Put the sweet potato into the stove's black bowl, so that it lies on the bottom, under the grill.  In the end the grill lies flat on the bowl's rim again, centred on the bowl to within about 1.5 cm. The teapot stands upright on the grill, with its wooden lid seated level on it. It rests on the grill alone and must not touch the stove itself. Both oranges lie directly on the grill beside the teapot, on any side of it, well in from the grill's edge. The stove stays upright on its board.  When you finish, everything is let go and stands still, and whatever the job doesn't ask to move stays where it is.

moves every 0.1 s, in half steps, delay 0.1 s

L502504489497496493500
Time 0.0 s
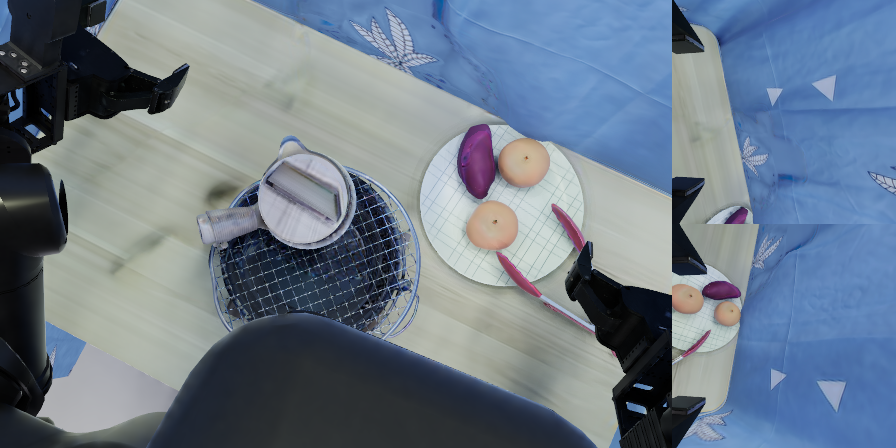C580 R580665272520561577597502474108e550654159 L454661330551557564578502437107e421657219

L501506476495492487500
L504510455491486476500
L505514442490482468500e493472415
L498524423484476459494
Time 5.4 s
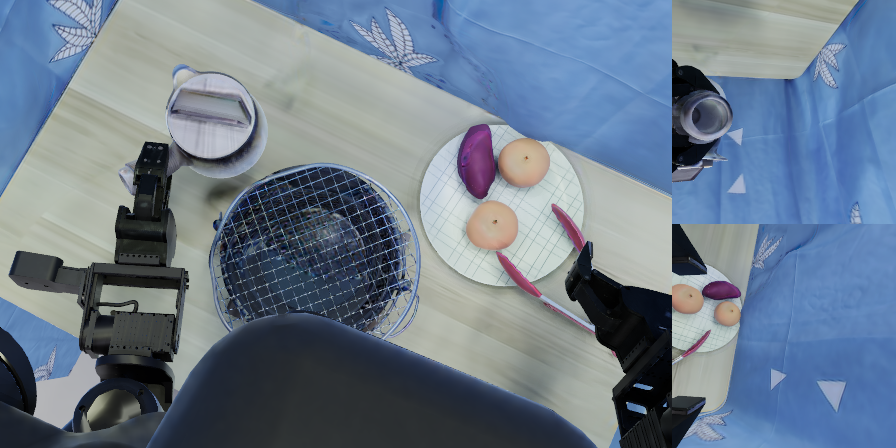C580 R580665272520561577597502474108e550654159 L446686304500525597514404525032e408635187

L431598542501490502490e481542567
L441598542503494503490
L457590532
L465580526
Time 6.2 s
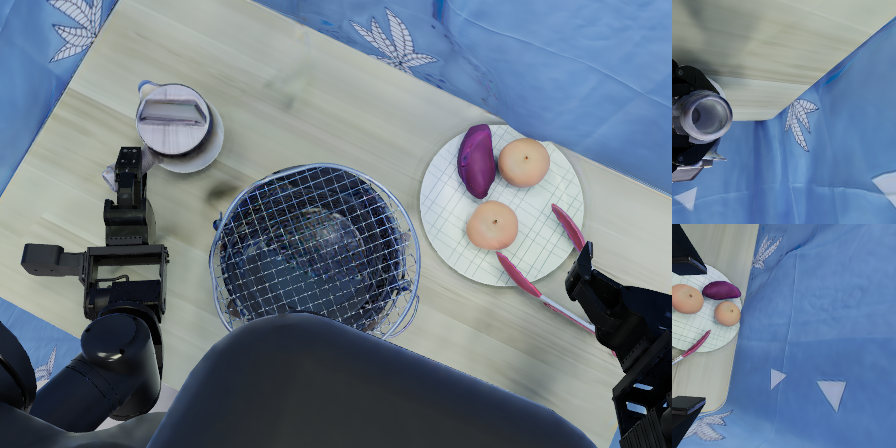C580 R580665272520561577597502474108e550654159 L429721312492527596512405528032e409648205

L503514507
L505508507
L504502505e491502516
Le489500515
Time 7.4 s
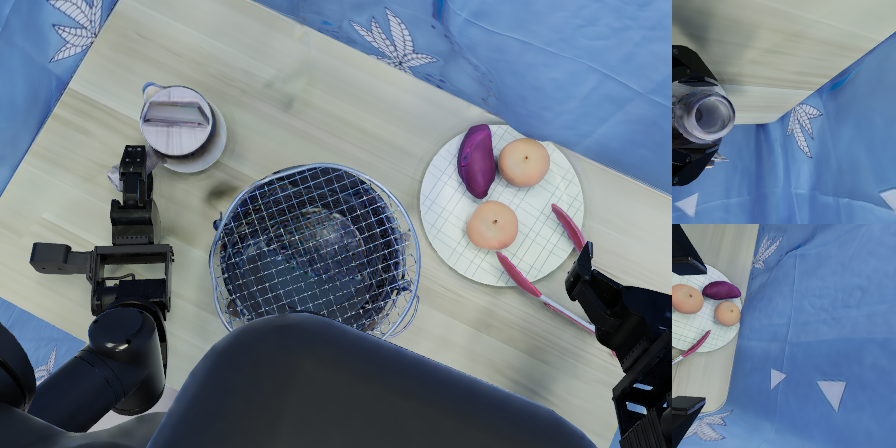C580 R580665272520561577597502474108e550654159 L429725313492525596512404526057e410650209

hold
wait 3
L500496489
L503494480
L503492454
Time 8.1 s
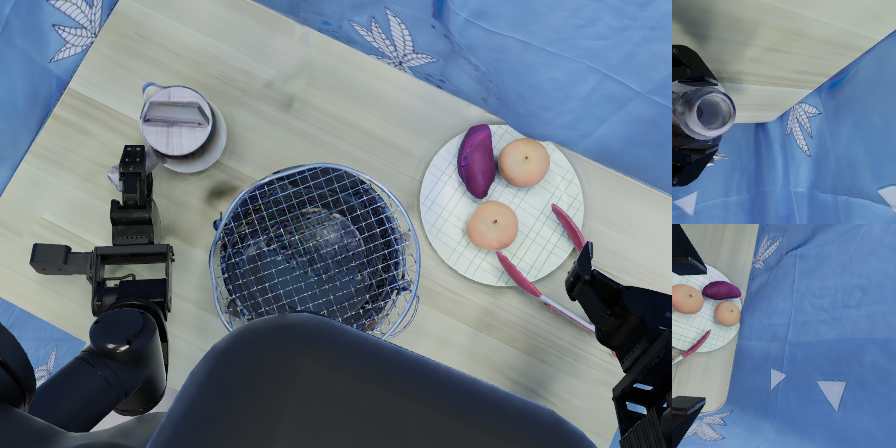C580 R580665272520561577597502474108e550654159 L429724312491525596512404526057e409648207

L506486438
L507482414498504501500e476464456
L509476398e470456450
L522468391502526493496
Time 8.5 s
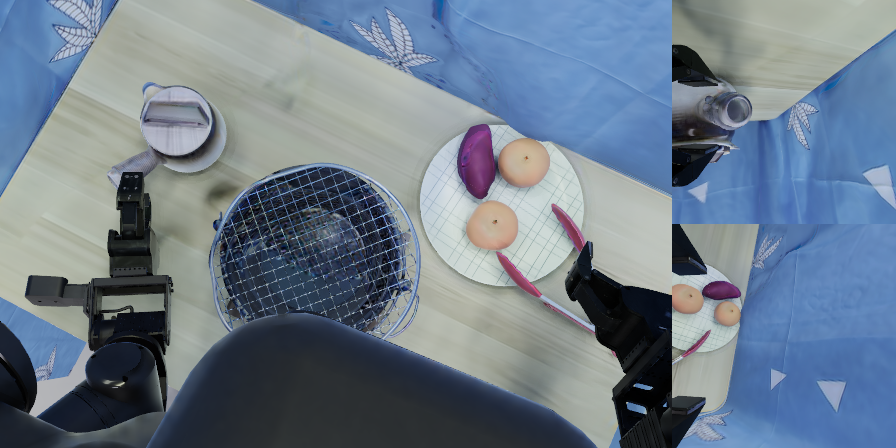C580 R580665272520561577597502474108e550654159 L430720300492524597513404525057e406643201

L536458394506548487500
L532456395506558489490
L539454397506562487492
L545450395506562487488
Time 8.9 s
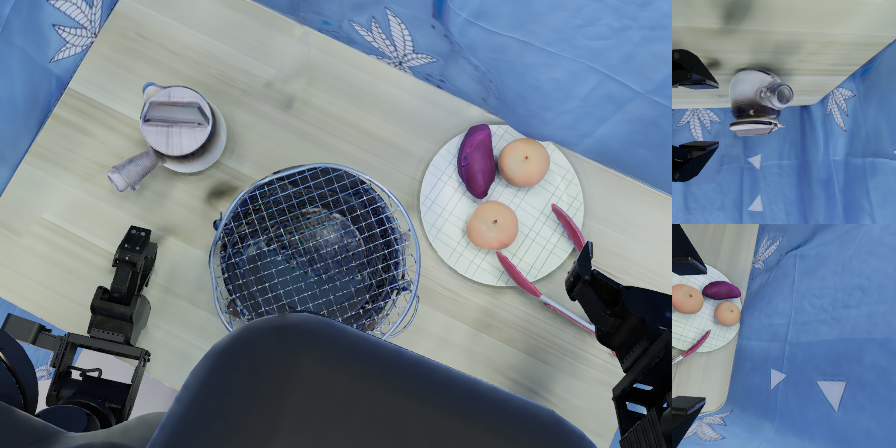C580 R580665272520561577597502474108e550654159 L438711280526518595511402516051e392629197

L548448391508562486492e444438522
L552448390508558486489e457448521
L546450396506554489493
L542456411505548490495
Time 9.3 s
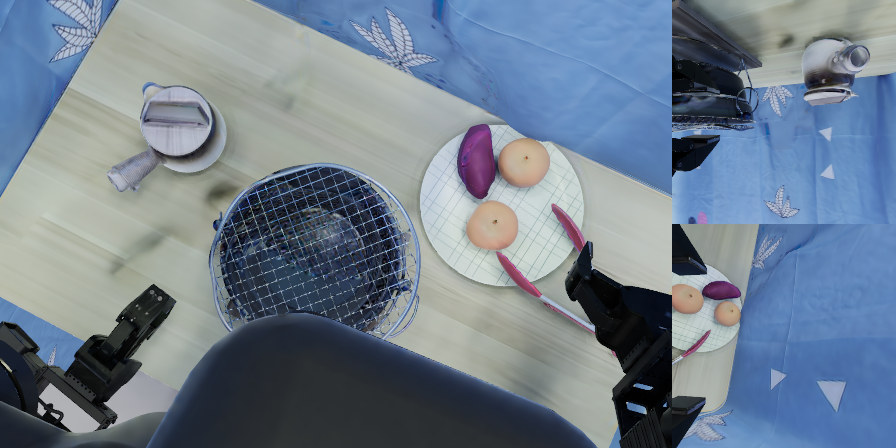C580 R580665272520561577597502474108e550654159 L450698257569506572505400503037e380617203

L535462424505540490500
L524474446503528492500
L517482461502520495500
L507490478501510497500
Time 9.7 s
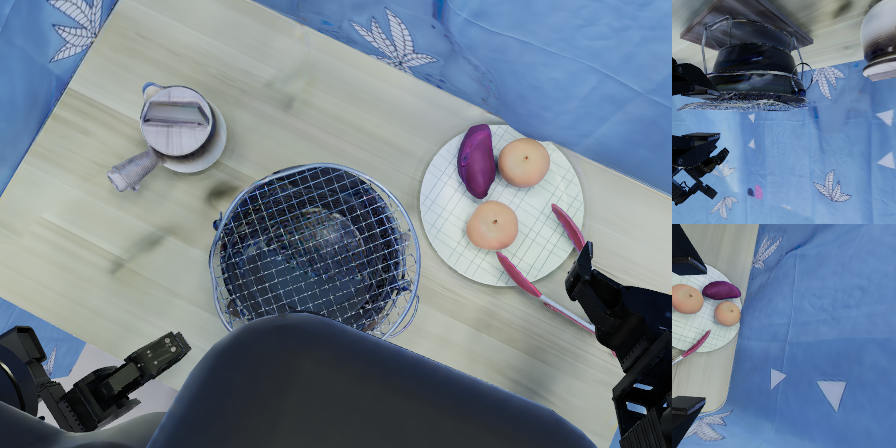C580 R580665272520561577597502474108e550654159 L456692246583500556500400499035e376614208

L501496491
L500498494
L499498496
L499500496
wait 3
L514512509
L530522521
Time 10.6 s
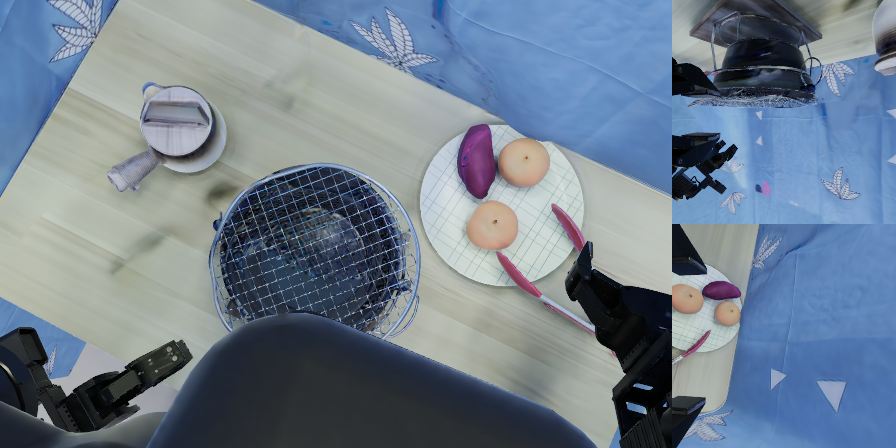C580 R580665272520561577597502474108e550654159 L457692245584500555500400500035e376614208

L545524534
L552524540
L548514535
L539504528
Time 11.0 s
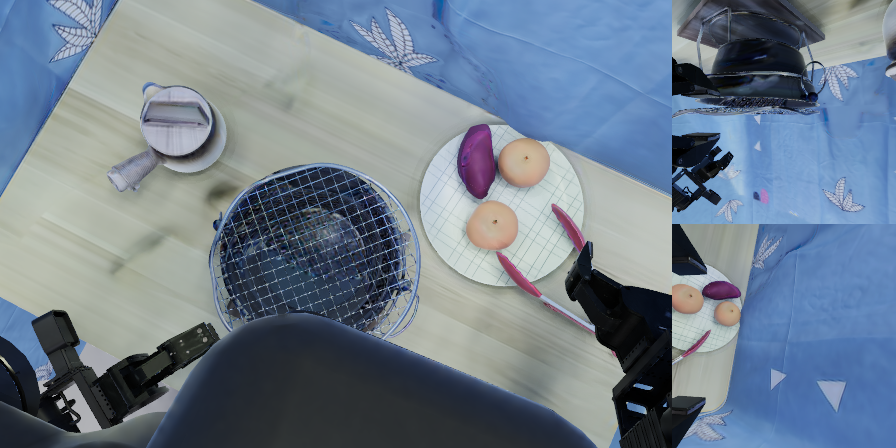C580 R580665272520561577597502474108e550654159 L465696251584500555500400500035e379620208

L529500519
L524498517
L514498509500500500465
L508498503500500500465
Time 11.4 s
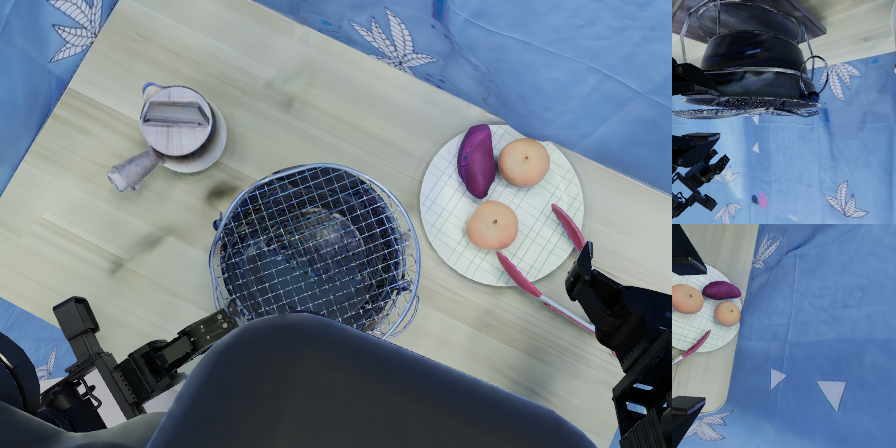C580 R580665272520561577597502474108e550654159 L470696254584500555500400500024e380623209

L503500501500500500477
L503500501500500500493
L503500501500500500493
L503498501499500498493
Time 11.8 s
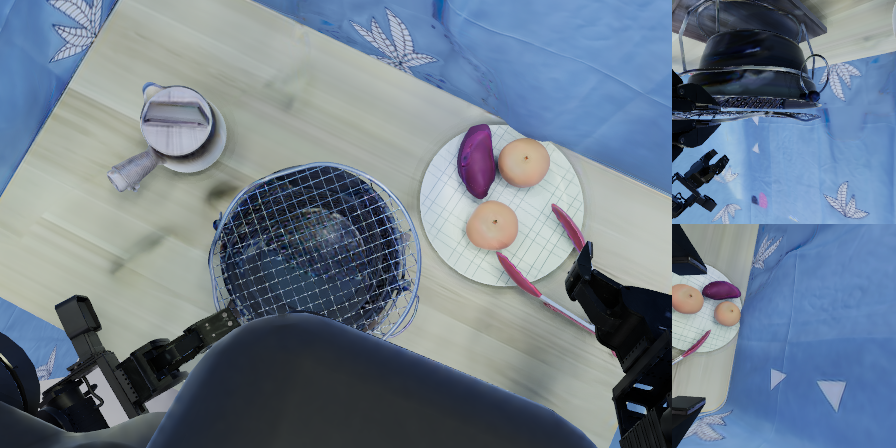C580 R580665272520561577597502474108e550654159 L470697254584500555500400500008e381624209

hold
hold
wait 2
R492516507497498499500 L501488502
R484530515497496497500 L500476500
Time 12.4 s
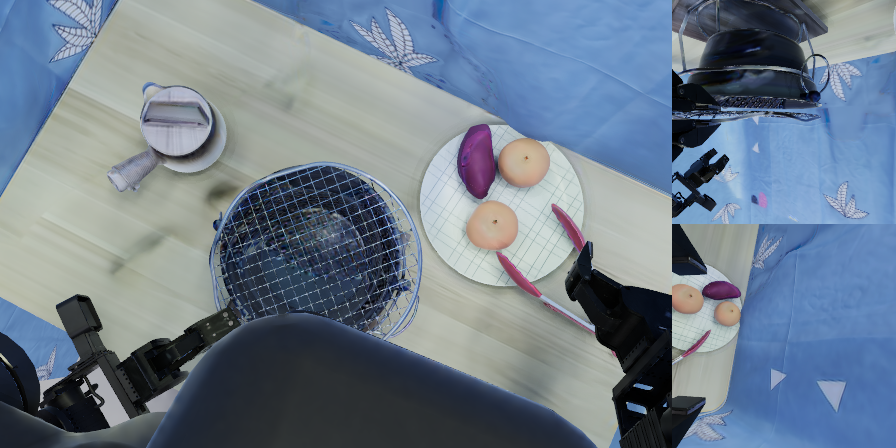C580 R580666272520561577597501474108e552654158 L471695254584499555499400500008e380623209

R470556527493492494500 L489464504501496502493
R461576532490490491500e548490496 L478456511501490502493
R446598543487486490487e556496512 L453452529498476501493
R440612549485482489487 L431454544498462501493
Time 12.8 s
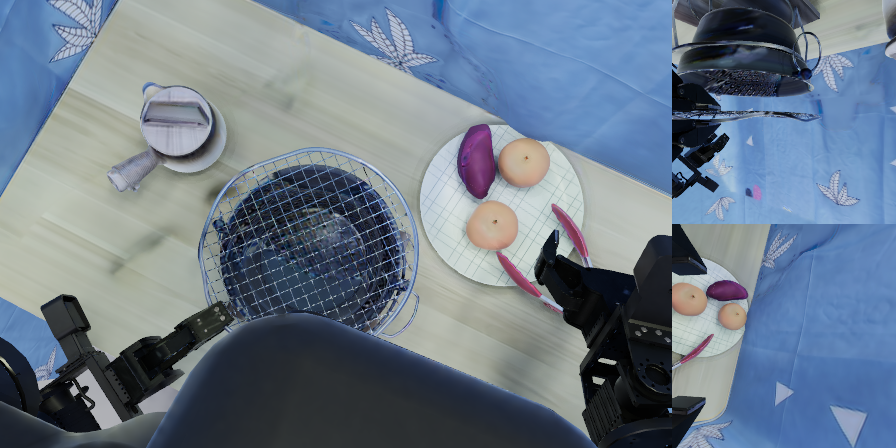C580 R574680279520564574598494480105e557654160 L467687258578499562499400500008e378617206

R433618554484480487477 L414452555501452502493e505450442
R436616555486482486485 L408450562501444502493e516454431
R437614554486484486479 L414458559501450502493
R437612554487484488485 L429464549500462500493
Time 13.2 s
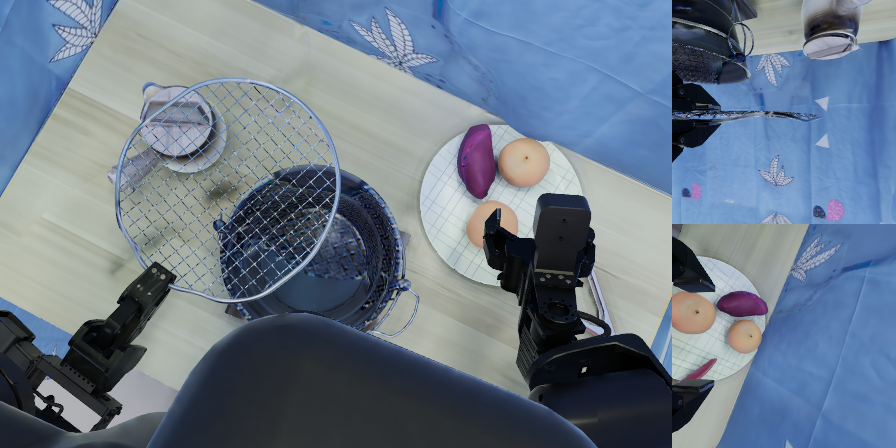C580 R563701288518569570598484491082e562655168 L451679269555500584500400500008e379609198

R444592550489486489488 L449474535500474500493
R454578542490488491495 L466482522501482502493e514488471
R467554532493492494500 L483492511499490503493e512494480
R477536524496494495500 L493496503
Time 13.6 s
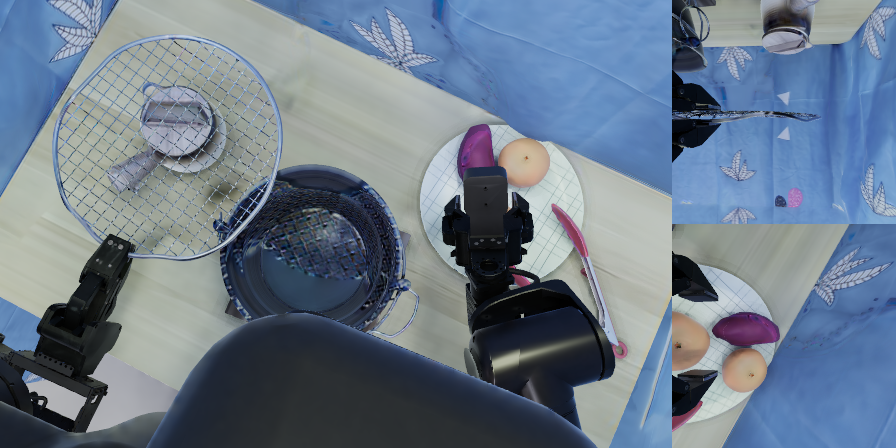C580 R553721297517574565597476502068e561658181 L442674275538500592500400500008e381606193

R490516513e510500520
R495504504e513498510
hold
hold
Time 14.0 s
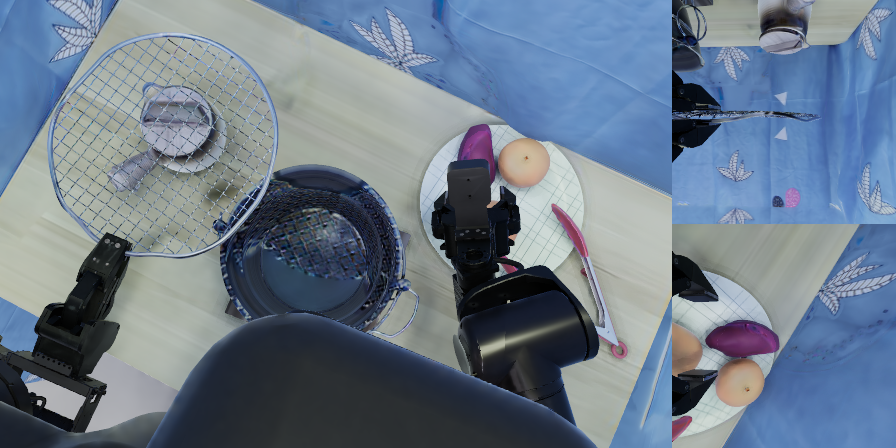C580 R552723298517574565597475503068e562658185 L442674275538500592500400500008e381606192

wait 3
R503518514497500499500
R508534525497498497500
R510542537499498496500
R512548542499500496500
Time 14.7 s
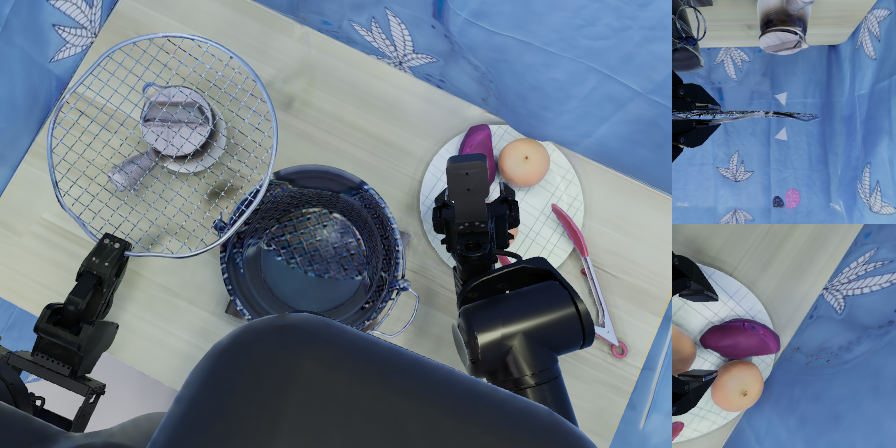C580 R553727301518574564596473504068e562658189 L441674275538500592500400500008e381605192

R508540538
R505530530e510494541
R504522522e515492533
R507516517
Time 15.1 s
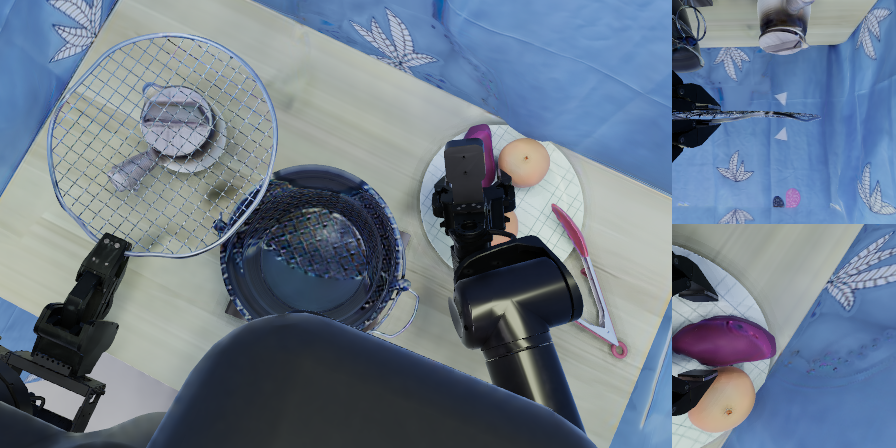C580 R555736308519575564596473504068e561658197 L441674275538500592500400500008e381605192

R504508509499498498460
R499502503500500500460
R496500501500500500471
R496500501500500500474
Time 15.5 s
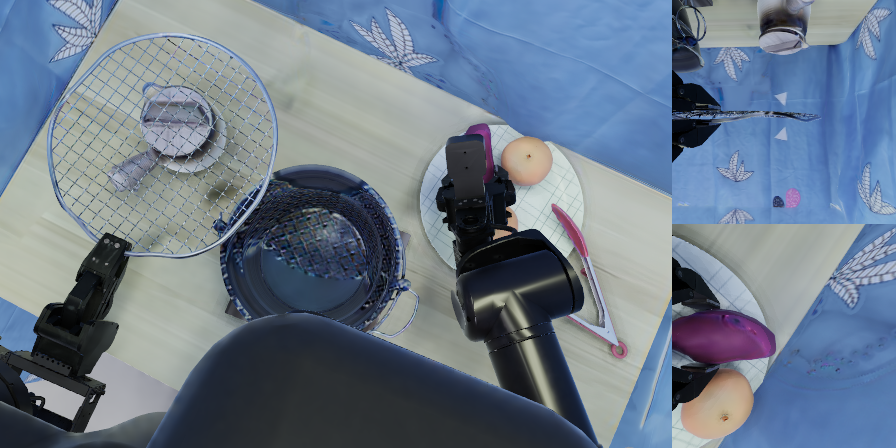C580 R556737309519575564596472504055e562657199 L441674275538500592500400500008e381605192

R496500501500500500474
R496500501500500500474
hold
hold
hold
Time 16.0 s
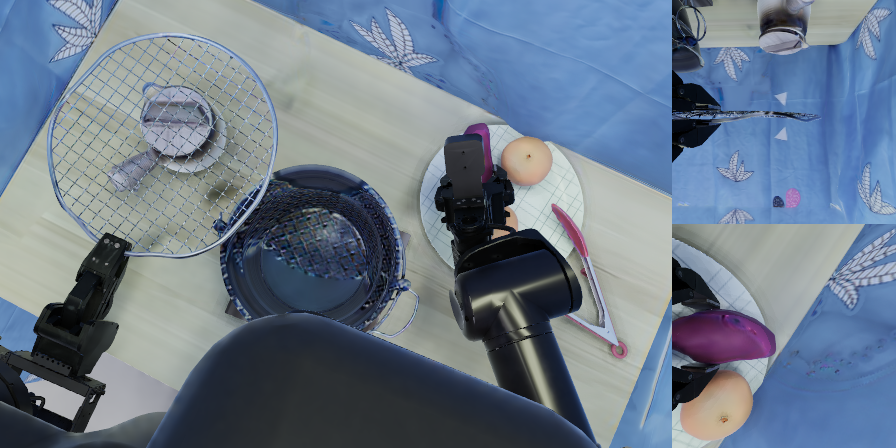C580 R555737309519575564596472504055e562657199 L441674275538500592500400500008e381605192

hold
R500486500
R502474499
R500450500500496500490
R499434496500492500490
R483406494499474498490e562482489
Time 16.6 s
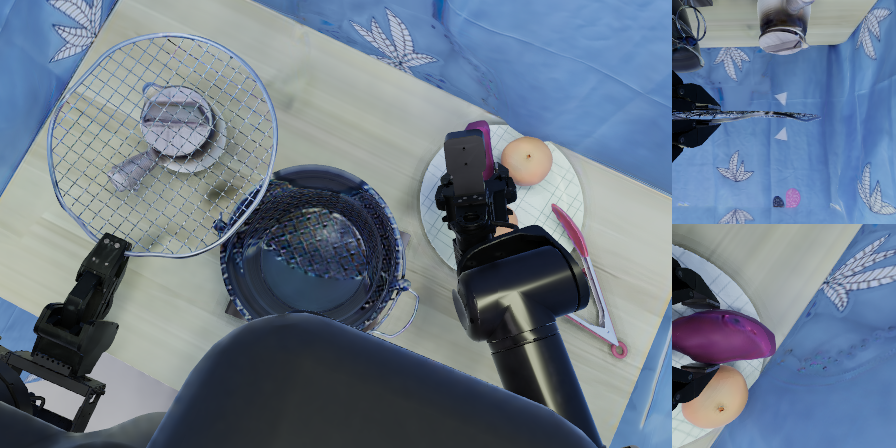C580 R554728309517575564596472508055e567656198 L441674275538500592500400500008e381605192

R470390484498458494490e584470495
R456378481498444490490
R442378473496436491490
R432386464496432491490
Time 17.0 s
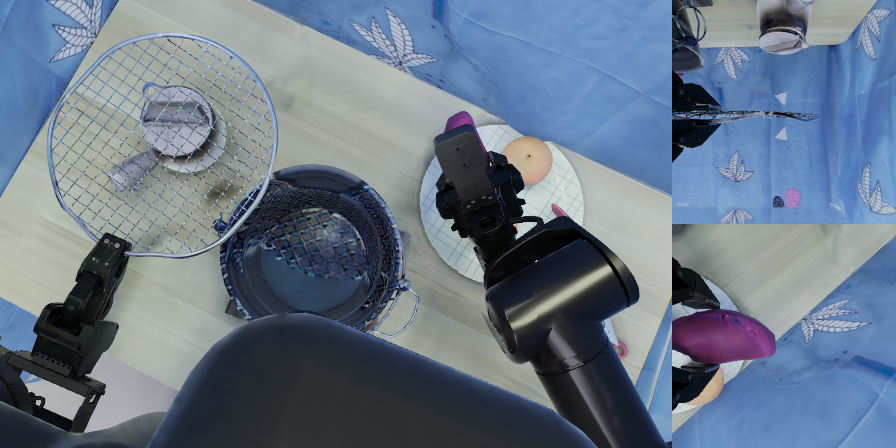C580 R544706303496578563585470543055e582649199 L441674275538500592500400500008e381605192

R428392459498432490490
R414416443496434491490
R406432436496434491490
R404468434496434491490
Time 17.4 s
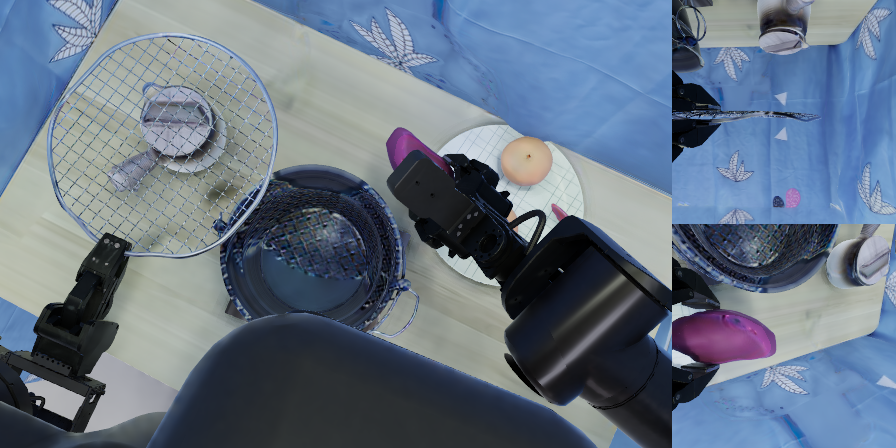C580 R526689292472581552554469578055e596636208 L441674275538500592500400500008e381605192

R408492439498434490490
R418524444495434487490
R426540454494434485490
R439564464496436484490
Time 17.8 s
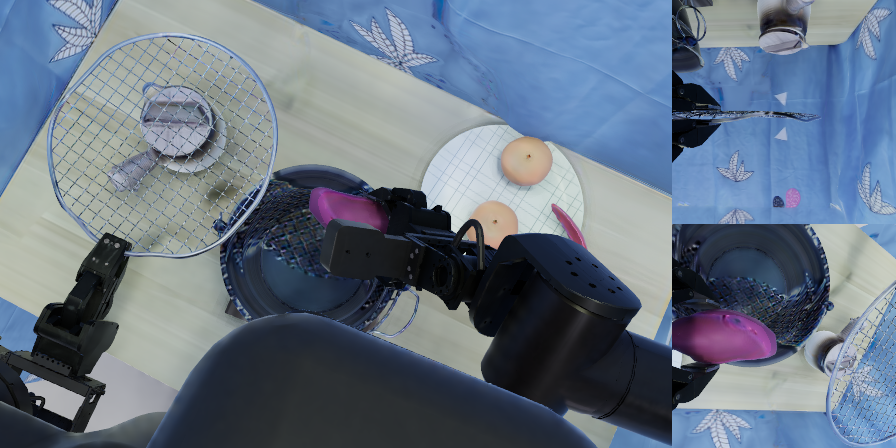C580 R510690281458584535515469594055e599627218 L441674275538500592500400500008e381605192

R445580468496438484490
R465588475495454487490
R477586485498468490490
R491572493498484494490
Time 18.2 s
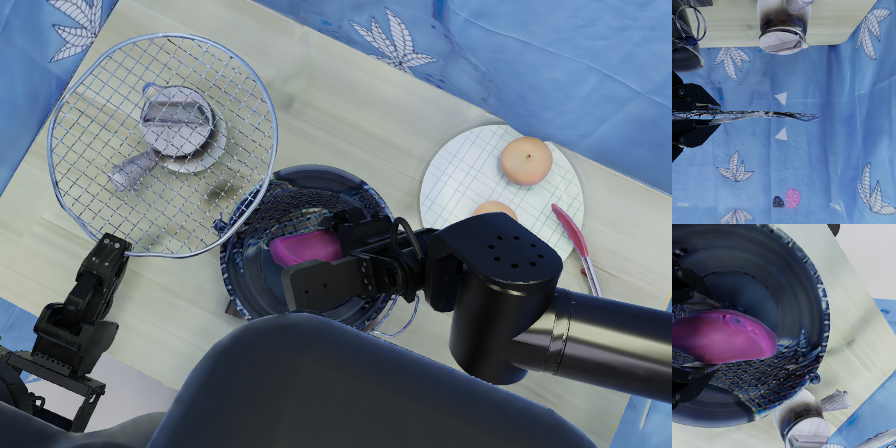C580 R499708276456589515474471592055e594624231 L441674275538500592500400500008e381605192

R496554495497494497490
R499538498
R499528496
R499514496
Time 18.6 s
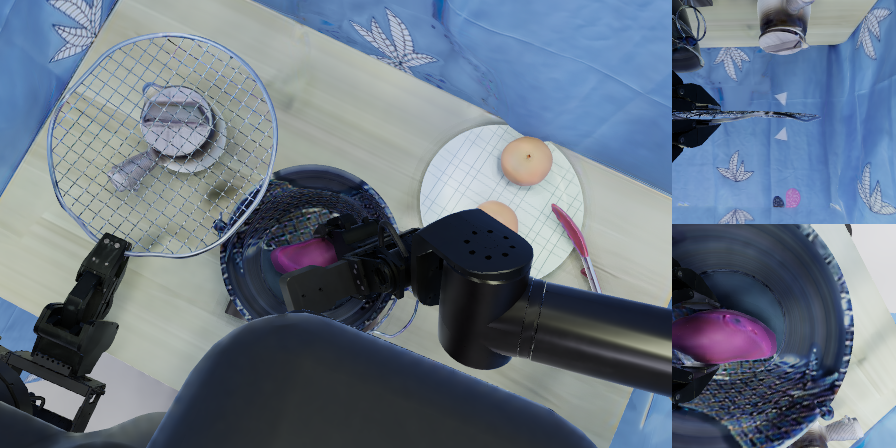C580 R499716275457589513471473592055e590626232 L441674275538500592500400500008e381605192

R499504496
hold
hold
R497500499501498502515
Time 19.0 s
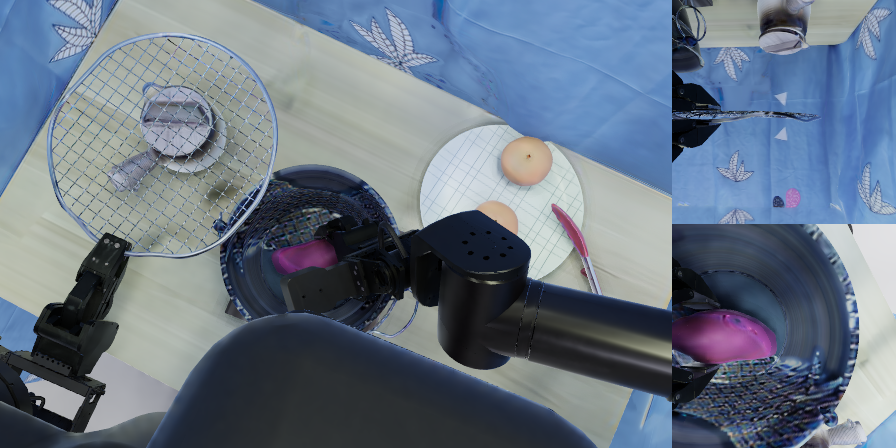C580 R499717275457590513471473592055e590627232 L441674275538500592500400500008e381605192

R497500499501498502515
R502502499500500500513
hold
hold
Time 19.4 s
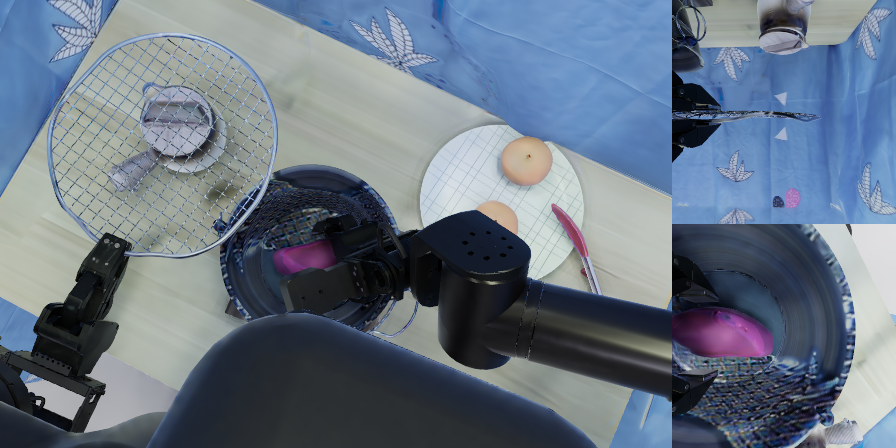C580 R499717275457589513471472592068e590627232 L441674275538500592500400500008e381605192

hold
hold
hold
hold
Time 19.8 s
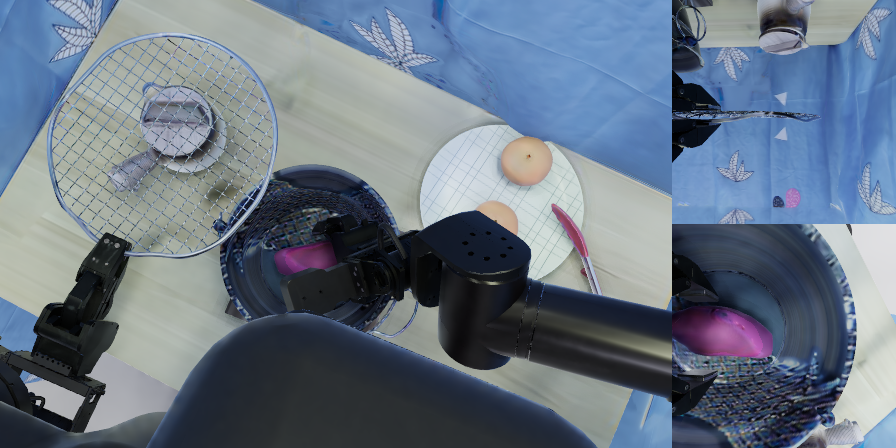C580 R499717275457589513471473592069e590626232 L441674275538500592500400500008e381605192

R502488499
R504478499
R510454498
R514438499
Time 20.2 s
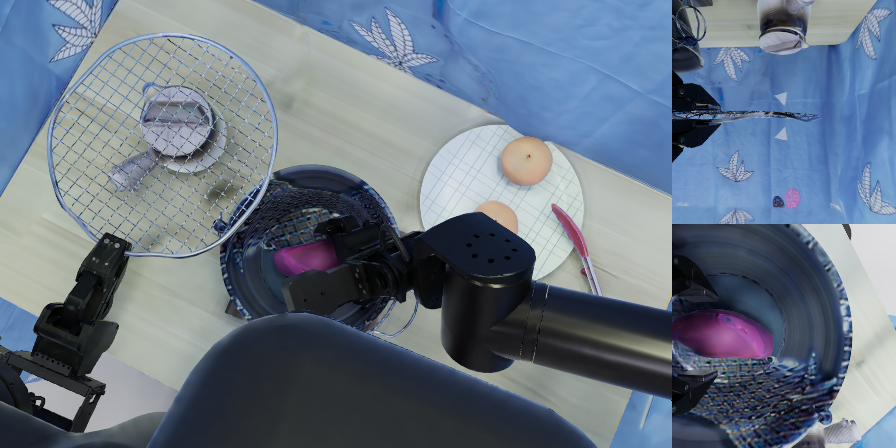C580 R499714274457589513471473592069e592625231 L441674275538500592500400500008e381605192

R526418505501504502500
R535406508501508502500
R552416518500518504500 L511506496500506500493
R561434525499524509500 L522512489500512500493
